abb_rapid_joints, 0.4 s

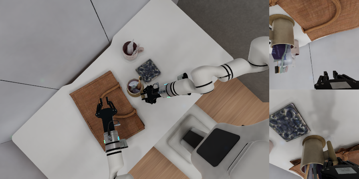R joints 42 105 -136 -91 37 51 195, 349 37 101, 33 50 -80, -83 55 0, 21. L joints -25 -72 157 87 92 -31 27, 463 173 216, 81 -51 -30, 56 83 9, 20. Camera 369 82 916, 5 -5 -100, -73 -69 0
T_ROB_R: MoveAbsJ [42.2,104.6,-135.7,-90.8,37.0,51.0,194.5], vmax, fine, tool0;
T_ROB_R: g_MoveTo 20.6;
T_ROB_L: MoveAbsJ [-25.3,-72.0,157.5,87.1,92.2,-31.1,27.0], vmax, fine, tool0;
T_ROB_L: g_MoveTo 20.1;

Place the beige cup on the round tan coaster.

T_ROB_R: MoveAbsJ [42.1,104.6,-135.9,-90.8,37.1,50.7,194.4], vmax, fine, tool0;
T_ROB_R: g_MoveTo 33.3;
T_ROB_L: g_MoveTo 21.1;
